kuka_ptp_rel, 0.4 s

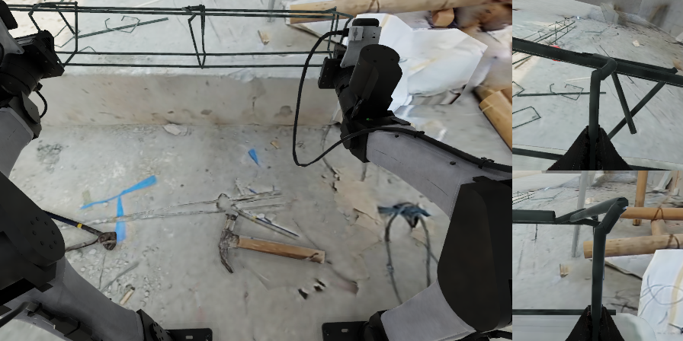R joints 7 103 66 32 6 2, 551 -166 264, 100 0 -10, 0 -100 -2, 5. L joints 30 117 89 22 32 -8, 564 431 284, 99 -5 -9, -3 -98 20, 5. Camera 68 35 641, 46 -4 -89, -4 -100 2

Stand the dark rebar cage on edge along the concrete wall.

R: PTP_REL {A1 0.00, A2 0.19, A3 -0.55, A4 0.59, A5 0.05, A6 -0.28}
R: GRIP(0.0)
L: PTP_REL {A1 -0.02, A2 0.59, A3 -0.30, A4 -0.15, A5 0.23, A6 -0.36}
L: GRIP(0.0)
